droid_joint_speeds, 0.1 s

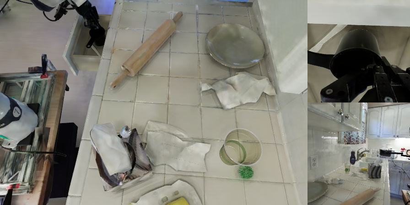R joints 28 29 35 -126 -62 140 118, 288 470 -109, 33 -8 -94, 13 99 -3, 8. Camera 508 -305 595, 3 45 -89, 100 -6 0

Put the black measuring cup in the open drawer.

[0.04, 0.08, -0.05, 0.04, -0.06, 0.02, 0.05, 1.00]
